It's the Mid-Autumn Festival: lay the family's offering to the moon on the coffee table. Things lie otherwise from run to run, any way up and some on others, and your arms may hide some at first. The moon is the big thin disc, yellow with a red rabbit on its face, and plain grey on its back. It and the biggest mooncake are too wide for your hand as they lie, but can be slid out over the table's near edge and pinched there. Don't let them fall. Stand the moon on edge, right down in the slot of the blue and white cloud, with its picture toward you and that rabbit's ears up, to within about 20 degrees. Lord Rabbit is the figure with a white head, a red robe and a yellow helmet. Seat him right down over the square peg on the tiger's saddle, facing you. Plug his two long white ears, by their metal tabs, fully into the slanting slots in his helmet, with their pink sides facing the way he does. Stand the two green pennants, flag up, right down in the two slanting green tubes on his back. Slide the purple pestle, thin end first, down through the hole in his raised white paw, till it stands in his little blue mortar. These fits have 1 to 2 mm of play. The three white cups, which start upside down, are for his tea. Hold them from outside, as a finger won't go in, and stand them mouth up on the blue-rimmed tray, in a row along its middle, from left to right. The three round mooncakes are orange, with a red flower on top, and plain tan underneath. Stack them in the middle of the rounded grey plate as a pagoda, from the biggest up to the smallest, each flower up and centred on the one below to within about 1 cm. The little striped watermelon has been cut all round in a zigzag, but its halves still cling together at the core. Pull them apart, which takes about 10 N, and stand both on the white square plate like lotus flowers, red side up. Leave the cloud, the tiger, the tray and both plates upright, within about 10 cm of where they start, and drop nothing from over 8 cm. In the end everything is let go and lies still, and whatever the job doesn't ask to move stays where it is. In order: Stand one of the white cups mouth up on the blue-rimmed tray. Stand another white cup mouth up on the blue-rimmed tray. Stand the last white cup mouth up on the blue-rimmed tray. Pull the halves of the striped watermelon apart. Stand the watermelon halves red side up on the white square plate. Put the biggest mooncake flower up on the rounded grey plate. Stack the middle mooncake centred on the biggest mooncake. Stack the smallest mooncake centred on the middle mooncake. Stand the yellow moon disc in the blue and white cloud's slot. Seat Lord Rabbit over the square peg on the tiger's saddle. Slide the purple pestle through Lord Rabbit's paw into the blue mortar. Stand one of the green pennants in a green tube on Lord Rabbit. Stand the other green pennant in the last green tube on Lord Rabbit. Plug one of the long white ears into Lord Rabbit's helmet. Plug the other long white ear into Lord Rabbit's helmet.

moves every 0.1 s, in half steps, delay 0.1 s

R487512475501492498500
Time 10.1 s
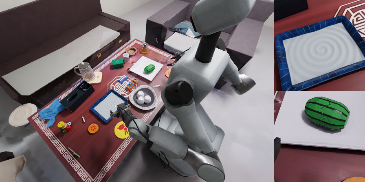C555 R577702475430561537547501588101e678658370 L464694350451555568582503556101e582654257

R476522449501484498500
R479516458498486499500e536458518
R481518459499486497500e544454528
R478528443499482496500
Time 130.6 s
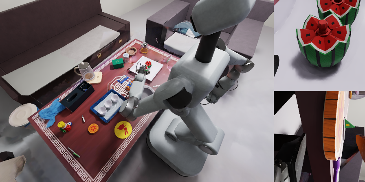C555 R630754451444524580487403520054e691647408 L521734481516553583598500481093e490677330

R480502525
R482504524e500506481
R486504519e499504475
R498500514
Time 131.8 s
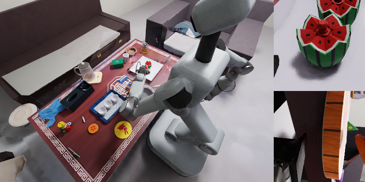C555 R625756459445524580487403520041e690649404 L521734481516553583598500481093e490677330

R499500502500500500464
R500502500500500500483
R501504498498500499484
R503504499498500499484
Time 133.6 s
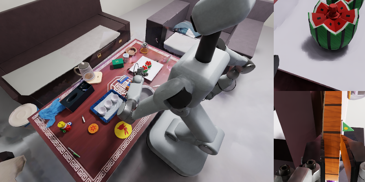C555 R624752459444523580487403519018e692646405 L516734473516555582598500481093e487674322

R492476493500498500488e509478490 L463502449
R488476490500496500489 L469498451496500501500
R485474487499494497491 L467498444
R481470488500492500491 L463496445496502501500e494486446
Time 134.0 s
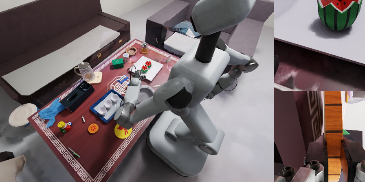C555 R622748457442525578485403520015e693642406 L508734462515558580598500482093e484670313

R469470486502490501491 L461498444496500501500e495486448
R461472484502488501490 L461496444496498501500
R458472481500486500490 L462500440
R458474479500484500490e505480512 L463498443496502501500
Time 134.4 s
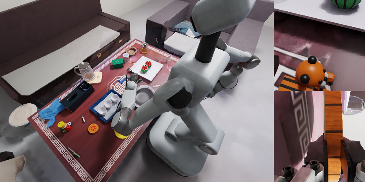C555 R616744454436526573482403518015e694638409 L499735450514561578598501482093e481666302

R456474478500484500490e505482512 L462500440494500500500
R458474481500486500490 L457496443
R472480489502492501490 L476496468
R471482485499492502490 L478500464497500501500e505490470
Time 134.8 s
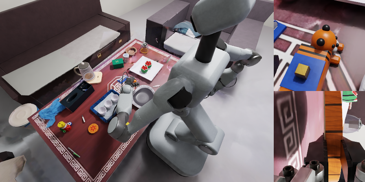C555 R608740451430526566479404517015e695634413 L491735439514563576598501482093e480660293

R463482478500488500490 L473498452496502501500
R455476478500484500490 L454502440494500500500
R471482487500490500490 L473498466
R471482487502490501490 L475498467497500501500
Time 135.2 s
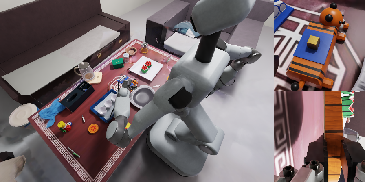C555 R602738447425528560477404516015e695633417 L485735429514566574598500481093e480655286

R463482478500486500490 L470498453
R453478477500484500490e500490513 L456500440496498501500
R469482486501492503490e503494499 L474502463e508488475
R472480489501492503490 L475498465497500501505e510490476
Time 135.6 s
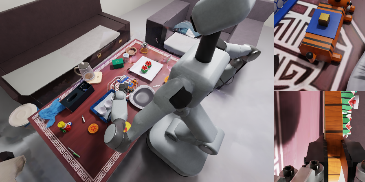C555 R595736443420529553474404514015e695631421 L479735420513568572598500482093e479650281

R462482482500486500490 L471500451496500501505
R452478479500484500490 L456502440
R469482486499492502490e500496500 L475500465
R467482486499490502490e501498498 L474502463496500501500
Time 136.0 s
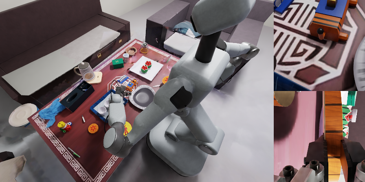C555 R589734440416530546472405512015e694630424 L472736411513569571598501482098e480645275

R462484480500488500490 L469500453496500501500
R452476479501484503490 L451500441495498503500
R468482488501490503490 L471500464
R466484487499490502490 L474502463496500499500
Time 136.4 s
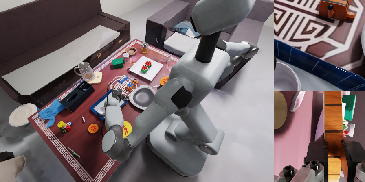C555 R582732436413531538470405510015e693629426 L466736401512572569598501482098e481640271

R458486479500486500490 L471500451
R449480476499484502490e495504511 L450502439495498503500e511480476
R467484484499490502490e501502498 L469502463e509494484
R468484488501492503490 L475500465496500501500
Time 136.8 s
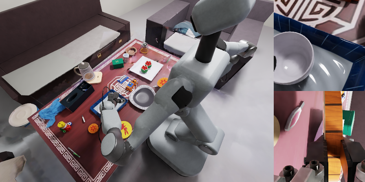C555 R575731432410533530468406508015e692630430 L459736392512573567598500482098e482636268

R460488481500486500490 L469502451
R449482476499484502490 L450502437495498503500
R466482487501490504490 L468502461
R467486484499490502490 L473500465496500501500
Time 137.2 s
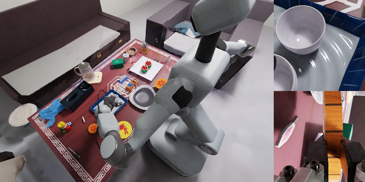C555 R568729429409534523467406505015e691631432 L453736382511576564598500482098e483633265

R459490477500486500490 L470500453
R449482476499484502490 L450502439495498503500
R467486486499490502490 L468502461
R467486486499490502490 L473500465497500501500
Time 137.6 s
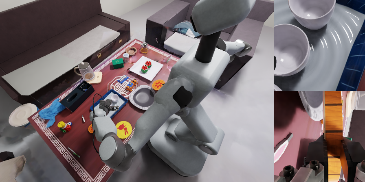C555 R562729425407535514465406502015e689633435 L446737373511578562598500482098e483630263

R460492475499484502490 L469500453496502499500
R449486476499482502490 L450502437494498500500
R466488487499490502490 L465498464e506500494
R465486485501490503490 L469498463497500503500e506502494
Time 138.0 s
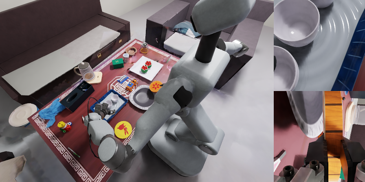C555 R555729422407536505464407500015e687636437 L440736364511579560598500482098e483628262

R460492475500486500490 L469502453
R449486476499484502490 L456504438496498501500
R467488486499490504490 L469502459
R467490486499492504490 L469500463496500501500
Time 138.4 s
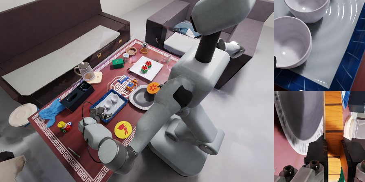C555 R548728418407537497463407496015e685640439 L434737354511581558598499482098e484627261

R459494477498486499490 L464498453496502501500
R451490476499484502490 L451500441495498503500
R466486487501490504490 L469500463
R469494486499490502490 L469500463
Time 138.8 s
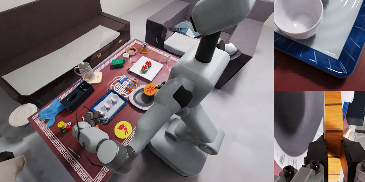C555 R541728414408538488462408494015e682646439 L427737345511583555598499482098e484627261

R460500479498486499490 L464500453497500501500
R450494478499486502490 L452500439493498502500
R468494488501492503490 L469498465
R472498489499492502490 L468498467
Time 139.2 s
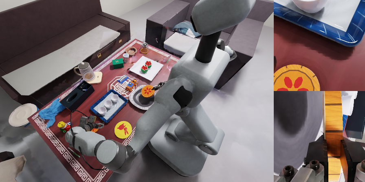C555 R534729410410539480462408491015e678652439 L421737335510584553598499482098e483628262

R470508482498488499490 L465502456497502501500
R465506485499490502490 L454502444495498503500
R476502490499494502490 L469498465e500518506
R482504490499494502490 L475500471497500501500e500520506
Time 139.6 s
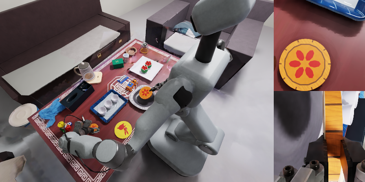C555 R529732407412540474462408489015e675657439 L414737326510585551598500482098e483630264

R484506491 L479500475
R485506493500496500490 L479500475
R490504493 L479498479497498501500
R489500496 L486500485
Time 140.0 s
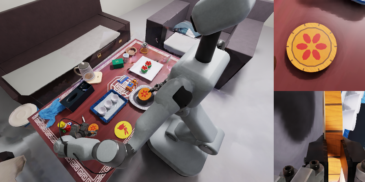C555 R527734406413541472461409487015e673660439 L411738321510586550598500482098e482632265

R491500495499498502490 L488500490
R493500496 L492500491
R493498496499498502490 L492500493
R494498494 L492500493
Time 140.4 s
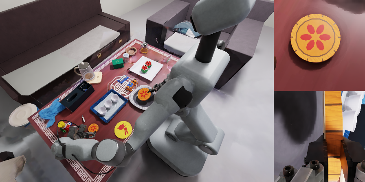C555 R526735405414541471461409487015e671661438 L409738318509586549598500482098e482633266

R493498496 L494500494
R493500496499498502490 L494500494
R493498496 L495500496
R495494496
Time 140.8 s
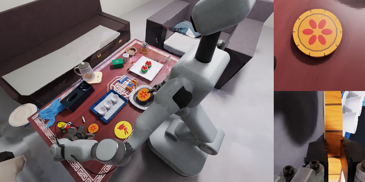C555 R525736405414541470461409487015e671662438 L408738317509586549598500482098e481634267

R497494497
R497494497
R497494497
R497494497
R497494497
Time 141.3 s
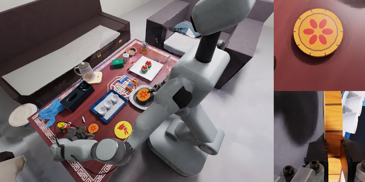C555 R525735405414541470462409487015e671662438 L408738317509586550598500482098e481634267

R499496497
R499496497
hold
hold
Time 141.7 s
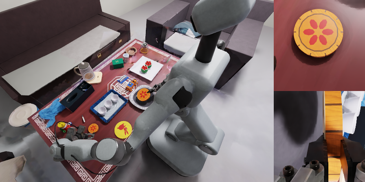C555 R525735405414540470462408487015e670663438 L408738317509586550598500482098e481634267

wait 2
R500504500
R500510500
R501514503
R501514503
R501514503
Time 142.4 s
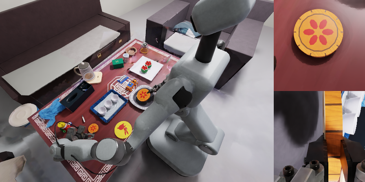C555 R525736405413540470462408487015e670663438 L408738317509586550598500482098e481634267

R501514503
R501514503
R499514502
R500512500
